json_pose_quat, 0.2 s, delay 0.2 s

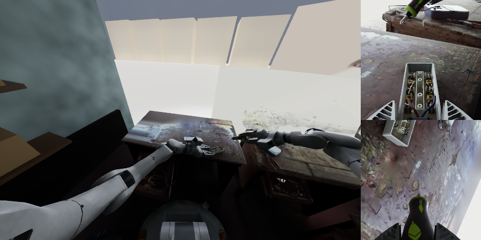R 586 -432 124, 66 41 -63, 48 41 77, 37. L 543 -214 20, 25 -87 -42, -96 -27 0, 50. Base. Camera 43 29 646, 82 -1 -57, 0 -100 2
{"right": {"position": [0.586, -0.432, 0.124], "rotation": [0.226, 0.402, 0.808, 0.367], "gripper": 0.037}, "left": {"position": [0.543, -0.214, 0.020], "rotation": [0.323, 0.672, -0.508, 0.431], "gripper": 0.050}, "base": [0.000, 0.000, 0.000]}

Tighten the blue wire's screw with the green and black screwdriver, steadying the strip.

{"right": {"position": [0.598, -0.401, 0.150], "rotation": [0.241, 0.150, 0.924, 0.256], "gripper": 0.000}, "left": {"position": [0.542, -0.214, 0.022], "gripper": 0.042}}
